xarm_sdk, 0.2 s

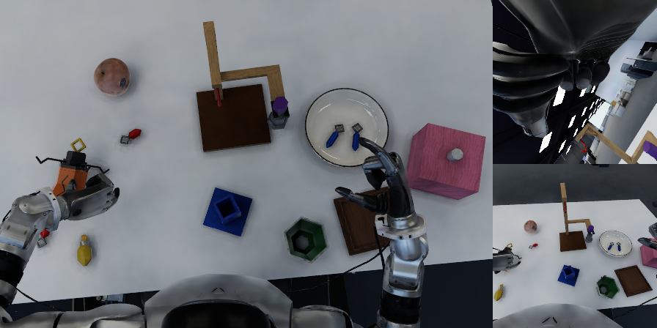R 235 -195 306, 30 95 7, -75 28 -60, 69, tips -18 -57 139, -20 -142 132, 0 -77 86, 15 -79 83, 27 -83 74. L 261 260 94, 67 24 -70, -8 -92 -39, 69, tips -6 58 136, -10 143 130, 6 81 79, 21 83 75, 35 84 71. Camera 69 -38 956, 26 0 -97, -1 -100 0
right.set_servo_cartesian([234.8, -194.5, 305.8, -83.2, 52.8, -12.0])
right.set_gripper_position(648)
right.move_thumb(-18.4, -57.0, 139.1)
right.move_index(-19.5, -142.2, 131.9)
right.move_middle(0.3, -76.6, 86.0)
right.move_ring(15.1, -79.3, 82.6)
right.move_little(27.1, -83.1, 73.8)
left.set_servo_cartesian([261.4, 259.7, 93.6, -150.6, -36.8, -23.4])
left.set_gripper_position(647)
left.move_thumb(-6.4, 57.8, 136.0)
left.move_index(-9.6, 142.5, 129.7)
left.move_middle(6.1, 80.7, 79.2)
left.move_ring(20.6, 83.5, 75.4)
left.move_little(35.4, 83.9, 70.8)

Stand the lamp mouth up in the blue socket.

right.set_servo_cartesian([234.8, -194.5, 305.7, -83.1, 52.8, -12.0])
right.set_gripper_position(684)
right.move_thumb(-18.3, -57.3, 139.1)
right.move_index(-19.3, -141.6, 132.1)
left.set_servo_cartesian([264.8, 295.2, 80.4, -145.8, -36.0, -26.3])
left.set_gripper_position(683)
left.move_thumb(-6.2, 58.5, 136.0)
left.move_index(-9.3, 141.8, 129.9)
